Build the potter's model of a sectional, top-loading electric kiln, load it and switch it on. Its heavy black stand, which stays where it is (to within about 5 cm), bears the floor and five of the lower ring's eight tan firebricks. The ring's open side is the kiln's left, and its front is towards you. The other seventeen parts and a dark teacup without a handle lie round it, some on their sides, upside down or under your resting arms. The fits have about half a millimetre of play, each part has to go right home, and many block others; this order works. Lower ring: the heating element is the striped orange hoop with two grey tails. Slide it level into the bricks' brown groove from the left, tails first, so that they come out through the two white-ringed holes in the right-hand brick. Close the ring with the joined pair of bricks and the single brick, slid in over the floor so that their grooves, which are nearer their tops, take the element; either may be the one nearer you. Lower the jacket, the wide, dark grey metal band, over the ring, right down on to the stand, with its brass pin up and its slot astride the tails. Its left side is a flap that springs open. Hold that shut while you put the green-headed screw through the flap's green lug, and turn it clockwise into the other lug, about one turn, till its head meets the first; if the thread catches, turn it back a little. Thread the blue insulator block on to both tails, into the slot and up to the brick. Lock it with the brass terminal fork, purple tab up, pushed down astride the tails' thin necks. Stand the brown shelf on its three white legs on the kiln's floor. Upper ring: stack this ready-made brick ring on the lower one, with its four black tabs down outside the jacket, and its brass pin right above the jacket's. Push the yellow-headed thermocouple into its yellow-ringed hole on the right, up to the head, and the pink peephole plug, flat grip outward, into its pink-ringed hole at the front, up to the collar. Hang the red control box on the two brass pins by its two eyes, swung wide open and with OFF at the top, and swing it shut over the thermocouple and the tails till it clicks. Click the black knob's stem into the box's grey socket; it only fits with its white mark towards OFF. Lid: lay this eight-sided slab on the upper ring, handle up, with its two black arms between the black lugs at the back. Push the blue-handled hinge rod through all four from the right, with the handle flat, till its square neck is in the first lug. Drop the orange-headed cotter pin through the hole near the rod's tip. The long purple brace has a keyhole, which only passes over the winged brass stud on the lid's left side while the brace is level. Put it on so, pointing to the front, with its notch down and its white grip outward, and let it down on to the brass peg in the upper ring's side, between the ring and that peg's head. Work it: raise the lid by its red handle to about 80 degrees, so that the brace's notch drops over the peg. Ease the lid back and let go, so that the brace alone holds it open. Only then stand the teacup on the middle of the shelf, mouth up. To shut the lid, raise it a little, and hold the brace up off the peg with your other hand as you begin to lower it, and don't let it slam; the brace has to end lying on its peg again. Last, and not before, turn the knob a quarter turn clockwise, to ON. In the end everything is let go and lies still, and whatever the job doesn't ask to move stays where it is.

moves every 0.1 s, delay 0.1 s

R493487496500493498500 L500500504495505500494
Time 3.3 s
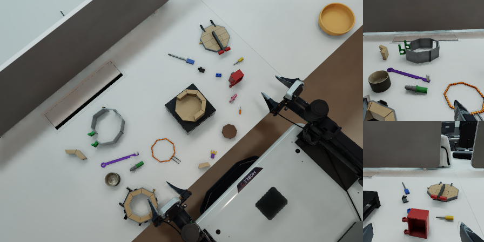C578 R579762342424502565565502576088 L472768245434513574575507565088

R486475492499486497500 L500500508490510499494
R485473490501486498500 L501495508492510500500
R483477488501484498500 L502493511492512502493
R481479488500482496500 L500497513489514501494
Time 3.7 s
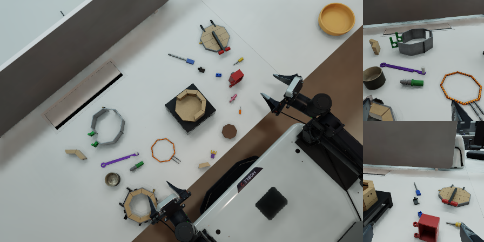C578 R575755340416507554554501584088 L472770246442524578581511557081

R478480485500479496500 L499498516487516501491
R478485484501478496500 L499499518487517502493
R479491484501478496500 L498501519487517502490
R479492484501478496500 L497503520486516502494
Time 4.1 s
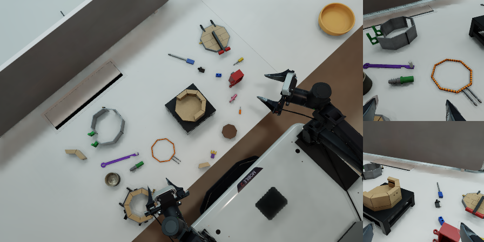C578 R567750336406513532532500595088 L472772252458539582591518538070

R479492485501478496500 L496506520486516501491
R479493485501478496500 L496508521486516500493
R479492484500478496500 L497509521486517500490
R480491483500478496500 L497509522486517500494
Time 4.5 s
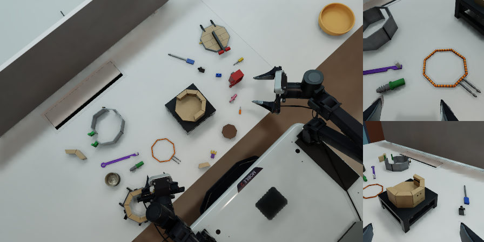C578 R559748331402519506506500600088 L470775259475555579596522515058

R488493488500486498500 L497511522486516500491
R496498492500493499500 L497512522486516500493
R500499496 L497512521485516499490
R500498497 L496512521485516499494
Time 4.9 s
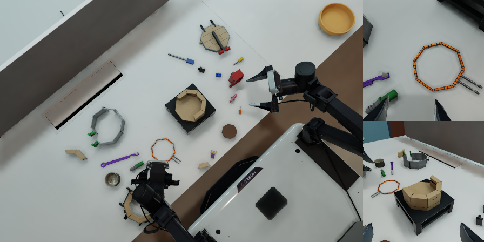C578 R555747328403523492492501600088 L468780268491570571597521491047

R500498497 L496513520485516499491
R500498498 L496514520485516499494
R500498498 L496514519484516499491
R499498497 L497513518485515499493
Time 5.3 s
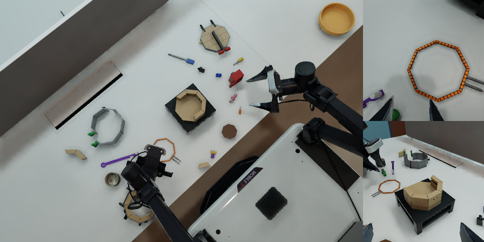C578 R555747328403523491491500600088 L466785277505582557594516468036

R499497498 L500508509490510499500
R500498498 L501506507491509499493
R500498498 L499505508490509499494
R500498498 L498506509491509499500
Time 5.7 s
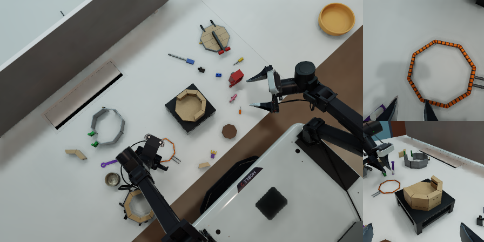C578 R555747328403523491491500600088 L464789283513590542588509453025

R500498498 L501504504493506499500
R500498498 L501503503494505499494
R500498497 L500502504494505499494
R500498497 L501503504494506499500
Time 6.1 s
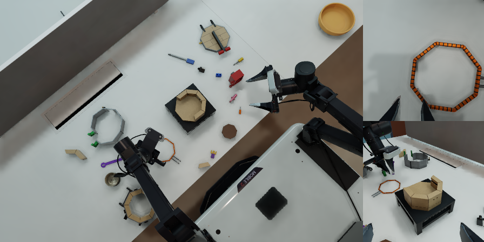C578 R555747328403523491491500600088 L464790286516592535584505447021

R500498498 L501502503494506499500
R500498499 L501502503494506499500
R499498498 L501502503495505498500
R499499498 L502501500497503498500
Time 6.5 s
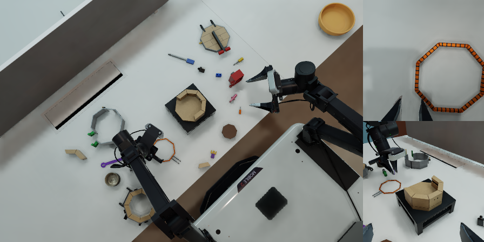C578 R555747328403523490490501600088 L463792288519594528581501441020

L503499498
L502498498
L501498498
L501497498
L501497498
L501498499
L501498499
L501498498
L501498498
L501498498
L501498498
L501498498
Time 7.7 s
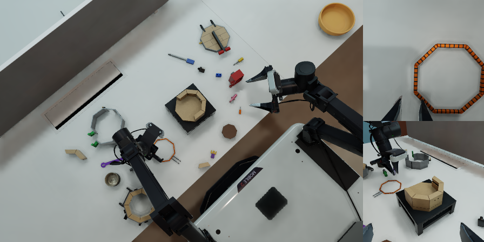C578 R555747328403522490490500599088 L463792289520595525579500439020

L501498499
hold
hold
hold
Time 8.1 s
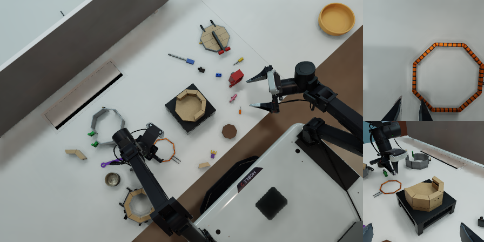C578 R555746328403522490490500599088 L463792288521595525579499439020

hold
L502508503
L503514505
L504518505
L504516504
L503513504
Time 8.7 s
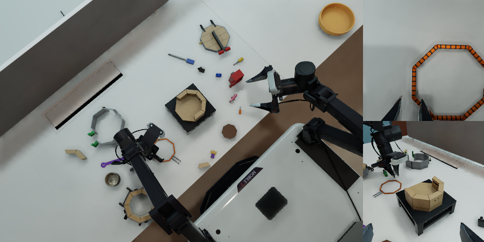C578 R555746328403522490490500599088 L464796289521595525579499439020

L502510504
L502510504
L502510503
L502511503
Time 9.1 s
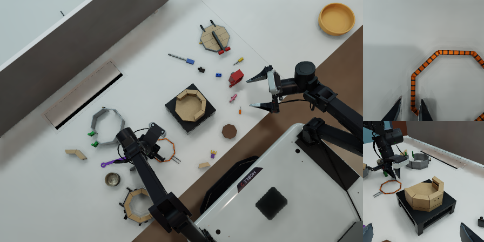C578 R555746328403522490490500599088 L465799290521594526579499439020

L502511503
L502508502
L502505501
L501503500
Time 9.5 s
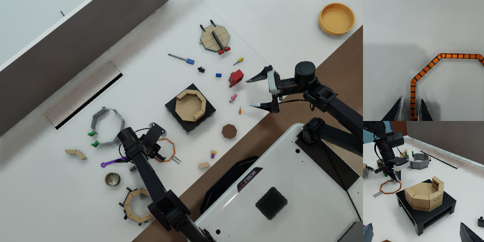C578 R555746328403522490490500599088 L465801291521594526579499439020

L501503500
L501503500
L501503500
L501503500
L501502500
hold
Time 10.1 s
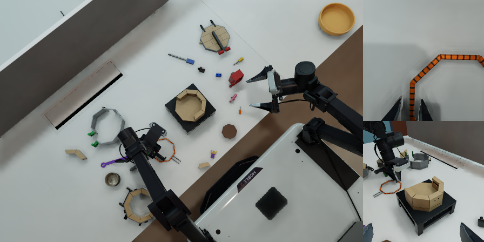C578 R555746328403522490490500599088 L465802291521594526579499439020

hold
hold
L500501500500501500480
L500501500500501500480
L500500500500500500493
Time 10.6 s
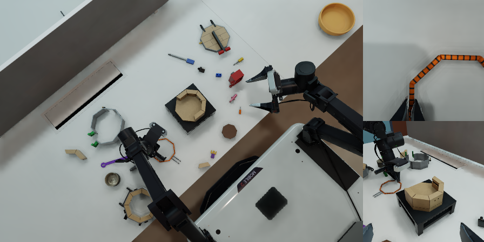C578 R555746328403522490490500599088 L465802291521594525579499439006

hold
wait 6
L500486500
L500471500
L504459503501492500497
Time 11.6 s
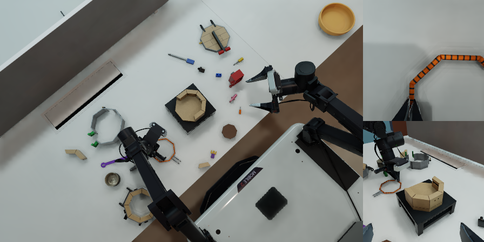C578 R555746328403522490490500599088 L465800291521594525579498439004

L508453506501486500497
L510456509500481499497
L510459509499478499497
L509464508499477499497
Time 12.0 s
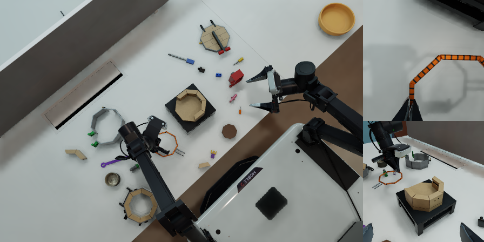C578 R555746328403522490490500599088 L468784294516594529588499453004

L509466508499477500497
L508470509500477500497
L508473509500477500497
L507477509500477499497
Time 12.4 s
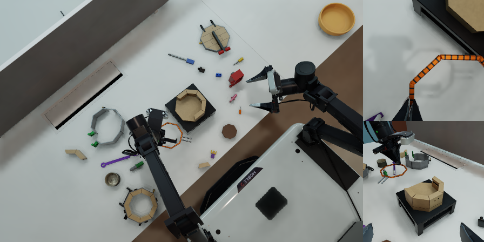C578 R555746328403522490490500599088 L472773298508595531598499478004

L507480508500477500497
L507484508500477500497
L507487509500477500497
L507491510501476500497
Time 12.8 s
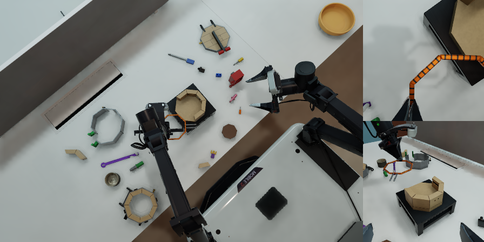C578 R555746328403522490490500599088 L476767301500595532600499505004

L506496510501476500497
L506502510500476500497
L505504511501477501497
L505508511501477501497
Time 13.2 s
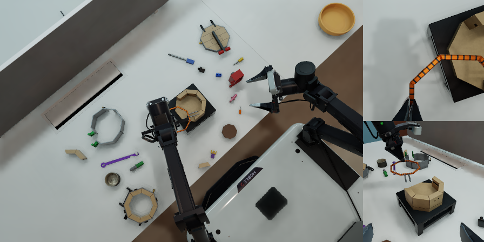C578 R555746328403522490490500599088 L481767305492595530595498532004

L505510512501476501497
L504513511501480501497
L502512509501485501497
L500510507501489502497
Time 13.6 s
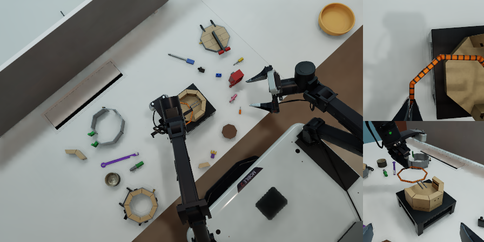C578 R555746328403522490490500599088 L485772308485595526584498554004

L498506504501493502497
L497505503501496502497
L498505503
L498506503
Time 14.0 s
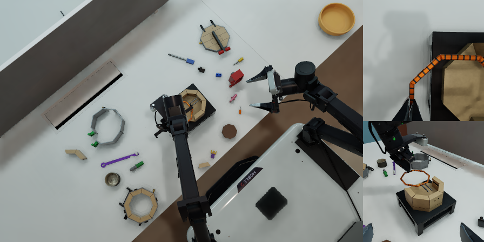C578 R555746328403522490490500599088 L486775309483595525580498560004

L499506503
L498506503
L498506503
L498503503
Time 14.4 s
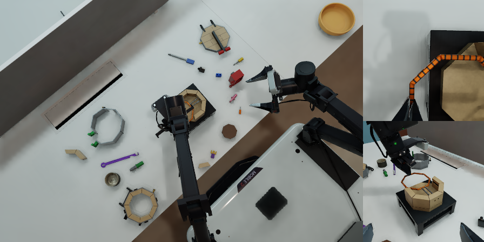C578 R555746328403522490490500599088 L487778310483595525580498560004

L497500502
L497499502
L496499501
L496499501
L496499501
L496498501
L496498501
L496498501
L496498501
L496498501
L496498501
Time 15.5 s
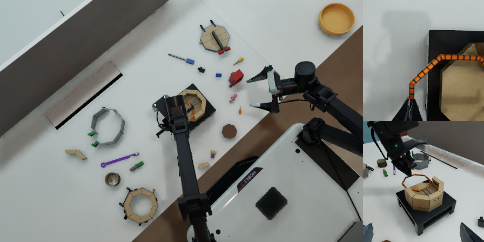C578 R555746328403522490490500599088 L487779310483595525580499560004

L497499501
L498499501
hold
hold
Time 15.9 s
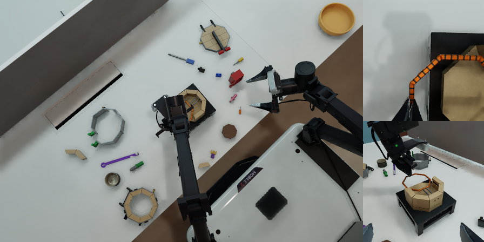C578 R555746328403522490490500599088 L486779310482595525580499560004

hold
L501498501501500501497
L504498502502500501497
L504498501
L503498500
L500496499
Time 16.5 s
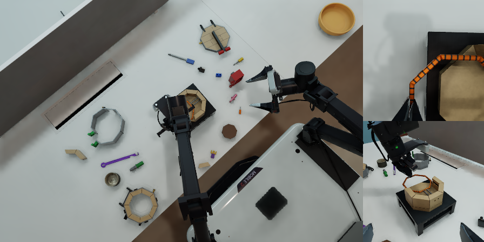C578 R555746328403522490490500599088 L487779311481595526580499560004

L500496499
L500497499
L500497499
L500497499
L500497499
L500497499
L500497499
hold
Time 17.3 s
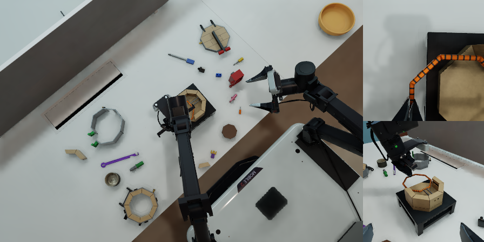C578 R555746328403522490490500599088 L487779311481594527580499560004

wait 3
L501500500
L502500500
L502501501
hold
hold
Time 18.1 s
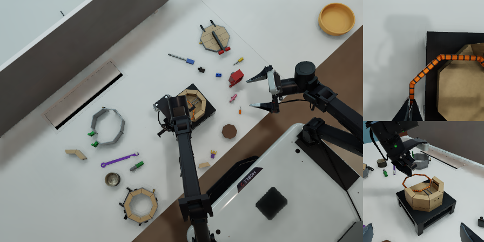C578 R555746328403522490490500599088 L488778311481594527580499560004

L500501502
L500500502
L500499502
L501500501
L502501501
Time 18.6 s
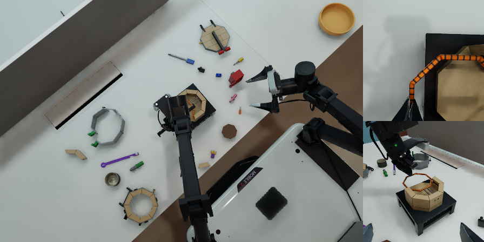C578 R555746328403522490490500599088 L488778311480594528580499560004

L502502501
L503502500
L503503501
L503504501
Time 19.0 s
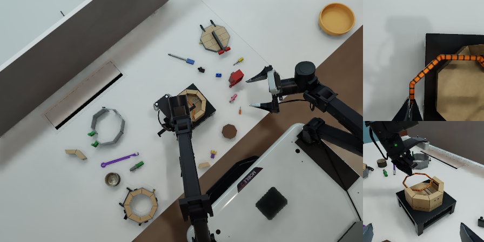C578 R555746328403522490490500599088 L488777311480594527580499561004

L503504501
L503504502
L505504504
L507504506
L508503506
L509502507
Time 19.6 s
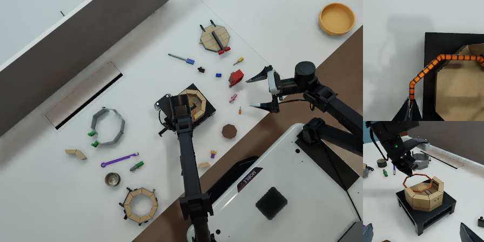C578 R555746328403522490490500599088 L488778312479594526579500561004

L509502507
L508501507
L507501506
L509501507
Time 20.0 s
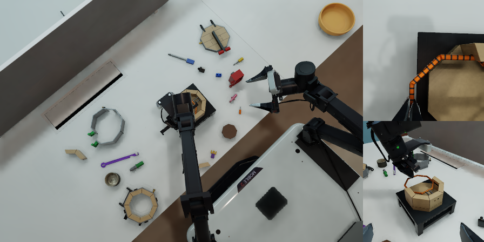C578 R555746328403522490490500599088 L490778313479594526579500561004

L509501507
L510501508
L510501508
L510501508
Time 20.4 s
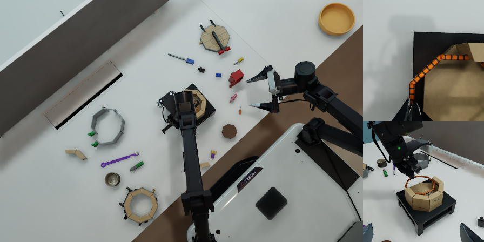C578 R555746328403522490490500599088 L492778314479594526579501561004

L510501508
L509501507
L509501507
L509501507
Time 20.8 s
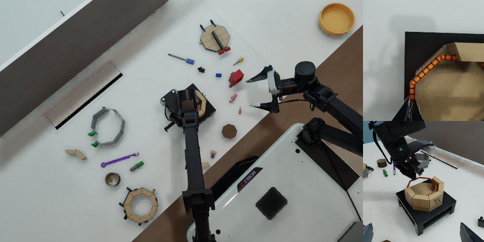C578 R555746328403522490490500599088 L494778316479594526579501561004

L509501507
L508501506
L508501506501501497497
L508500506502502497496
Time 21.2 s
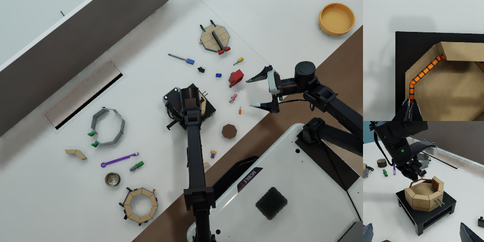C578 R555746328403522490490500599088 L496778318480594527580500561004

L510500506502502496496
L509500506502502497497
L508500505502502497496
L508500505502502497496
L508500505502502497497
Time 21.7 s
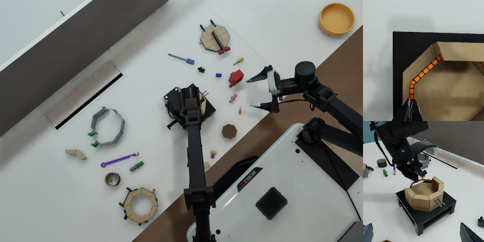C578 R555746328403522490490500599088 L496778318480594527580499560004

L507500505502502497497
L507500505502502497497
L507500505502502497497
L507500505502502497497
L507500505502502497497
L507500505502501497497
L507500505502501497497
L507499504501501497497
L507500504501502497497
L507500504501502498497
L507500504502502497497
L507500504502501497497
L507500505502501497497
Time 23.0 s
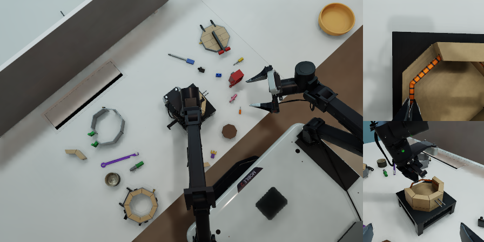C578 R555746328403522490490500599088 L496778318480594527580499560004

L507499504501501498497
L507499504501502498497
L505500503
L502500501501500499497
L503500502501500499523
L503500502501500499523
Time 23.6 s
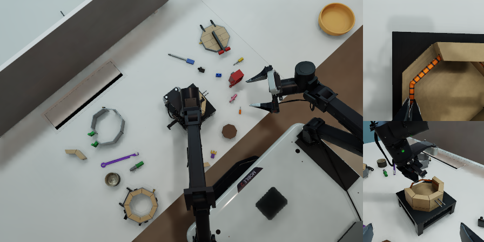C578 R555746328403522490490500599088 L497778318481594528580498560007

L501500501500500500517
L496500497
L496500496
L495501496
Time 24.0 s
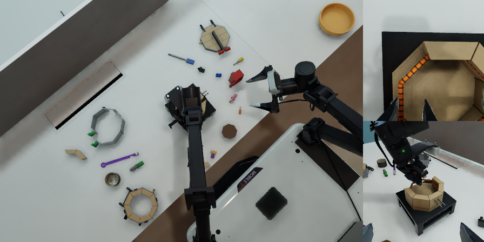C578 R555746328403522490490500599088 L499778320484594530580495559027

L495501496
L495501496
L495501496
L498492493
L500483490
L491481485499499503500
L481482481500499503500
L468492480500498504500
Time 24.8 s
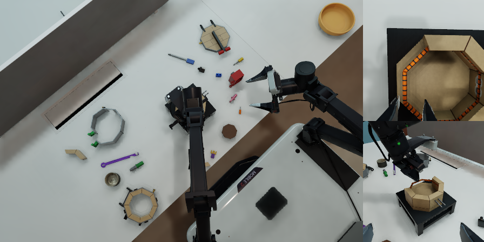C578 R555746328403522490490500599088 L499772317484594530580495559027

L461501482500498504500
L460505484501498504500
L474502491501499503500
L475500491502500504500
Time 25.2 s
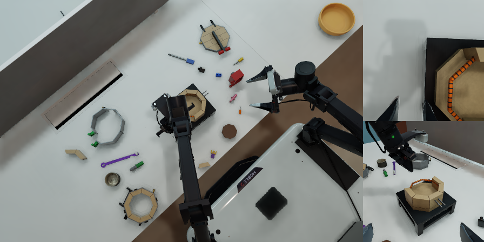C578 R555746328403522490490500599088 L485772311480593531578497562027

L470502488502500504500
L462502485502499504500
L471500489501499503500
L474500490501500503500
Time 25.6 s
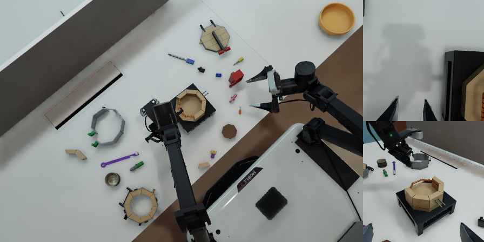C578 R555746328403522490490500599088 L474773307476591533578497563027

L471501488501500503500
L462502484502498504500
L472501488501499503500
L475500490501500503500
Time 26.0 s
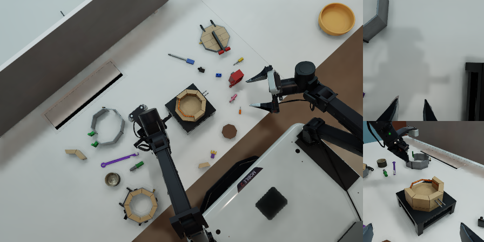C578 R555746328403522490490500599088 L464774303474590535577498564027

L471501489502500503500
L463501484502499504500
L472500488501499503500
L475501490501499503500
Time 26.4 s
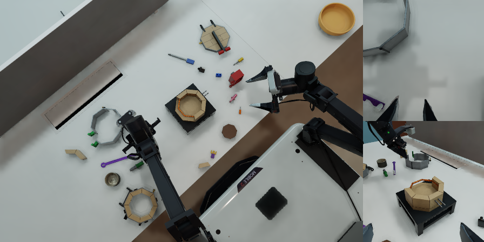C578 R555746328403522490490500599088 L453774299471588537576498565027

L471502488501500503500
L463503484501499503500
L472502488501499503500
L475505490501499502500
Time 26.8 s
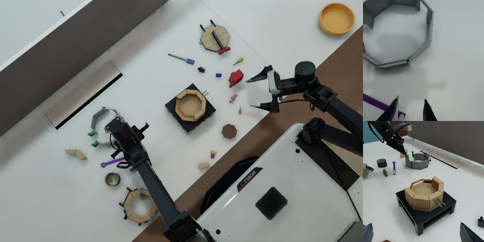C578 R555746328403522490490500599088 L442774295468586539575498566027

L472508489501500502500
L463509484501499503500
L473507487
L475507489500499502500
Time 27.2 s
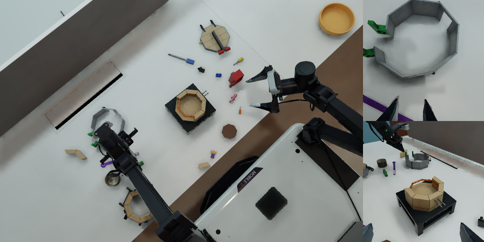C578 R555746328403522490490500599088 L431775291465584541574498567027

L472509489501500502500
L463510485501499503500
L472506488500499503500
L475506491501500502500
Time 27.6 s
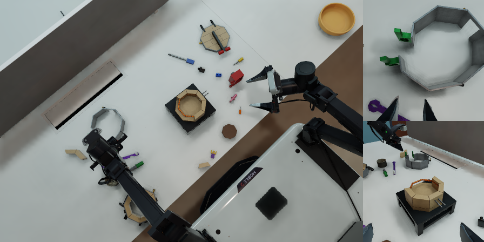C578 R555746328403522490490500599088 L421778286463583542573499568027

L471508490502500502500
L464511486502499503500
L474509488500498503500
L476508491501499503500
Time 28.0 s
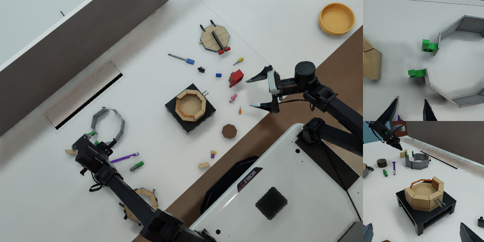C578 R555746328403522490490500599088 L410782282461581543573499569027

L474509492
L472511489501499502500
L476510487
L482507492501500502500
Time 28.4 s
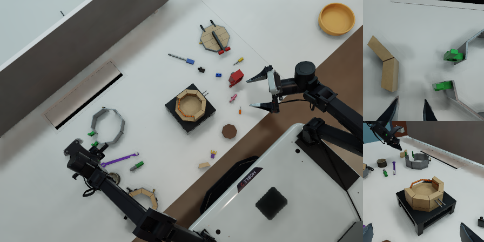C578 R555746328403522490490500599088 L401785280459580544572499569027

L486506495
L487507495
L489506495
L491505496500499501500
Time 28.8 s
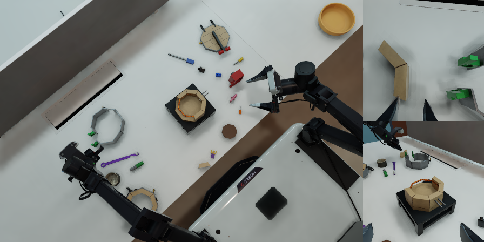C578 R555746328403522490490500599088 L397787278458578545572499569027

L491504496
L491505496
L491505494
L493504495500500501500
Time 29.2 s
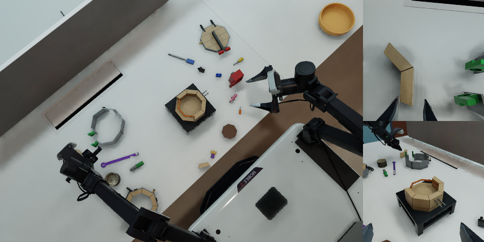C578 R555746328403522490490500599088 L394788277457578546572499570027

L495502497
L497502498
L498503498
L498503498
